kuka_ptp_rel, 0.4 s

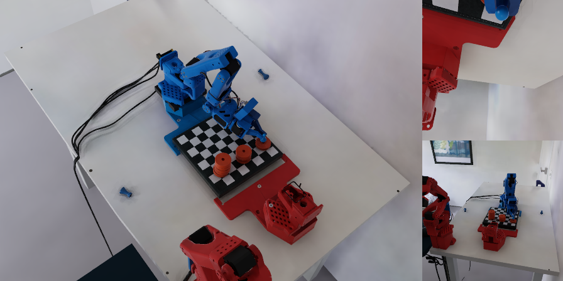R joints -15 47 62 -93 -86, 215 52 62, 93 25 -27, -26 97 1, 5. Camera 630 -405 931, -45 35 -82, 60 80 1

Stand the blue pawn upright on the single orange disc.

PTP_REL {A1 0.09, A2 4.16, A3 -2.90, A4 -0.46, A5 -0.04}
GRIP(0.0)
